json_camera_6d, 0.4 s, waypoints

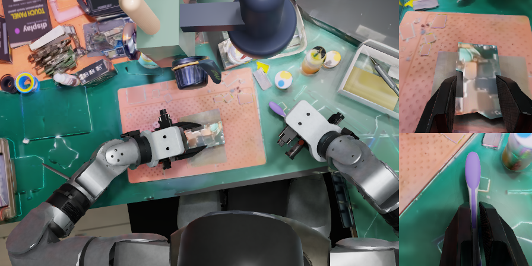R 170 -22 832, -41 -40 82, 66 -75 -3, 7. L 1 8 844, 86 -20 48, 25 97 -4, 35. Camera 865, -13 -3 -99
{"right": {"position": [0.170, -0.022, 0.832], "rotation": [-0.629, -0.526, -0.573, 0.659, -0.751, -0.034], "gripper": 0.007}, "left": {"position": [0.001, 0.008, 0.844], "rotation": [0.452, -0.156, -0.878, 0.247, 0.968, -0.045], "gripper": 0.035}}

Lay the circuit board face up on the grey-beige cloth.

{"right": {"position": [0.173, -0.027, 0.837], "rotation": [-0.629, -0.518, -0.579, 0.660, -0.750, -0.045], "gripper": 0.000}, "left": {"position": [-0.002, 0.005, 0.852], "rotation": [0.460, -0.150, -0.875, 0.252, 0.967, -0.033], "gripper": 0.000}}
